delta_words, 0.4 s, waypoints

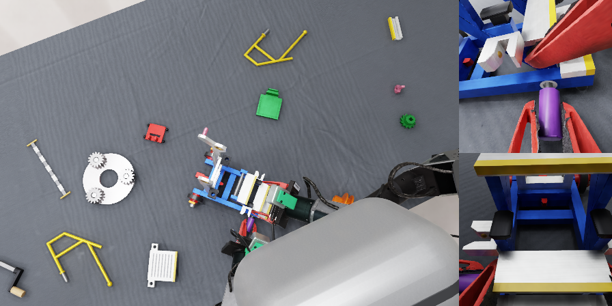R 81 874 93, -81 49 31, 37 1 93, 72. L 49 900 22, 17 49 86, 90 28 -34, 16. Camera 923, 0 97 23, 100 0 0

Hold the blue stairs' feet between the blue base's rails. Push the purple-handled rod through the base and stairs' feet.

R right 0 close 40 L right 2 up 1 away 7 tipaway 0 close 16
